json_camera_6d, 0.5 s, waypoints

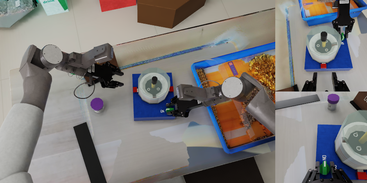R 121 66 953, -73 29 61, -7 -93 36, 24. L -63 -45 898, 77 22 60, 2 93 -36, 33. Camera 985, 0 -36 -93
{"right": {"position": [0.121, 0.066, 0.953], "rotation": [-0.676, -0.218, -0.704, -0.074, -0.930, 0.359], "gripper": 0.024}, "left": {"position": [-0.063, -0.045, 0.898], "rotation": [0.642, -0.289, -0.710, 0.017, 0.931, -0.364], "gripper": 0.033}}

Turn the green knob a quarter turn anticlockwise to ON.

{"right": {"position": [0.133, 0.058, 0.929], "rotation": [-0.676, -0.219, -0.704, -0.074, -0.929, 0.361], "gripper": 0.027}, "left": {"position": [-0.064, -0.045, 0.898], "rotation": [0.642, -0.289, -0.710, 0.018, 0.931, -0.363], "gripper": 0.034}}
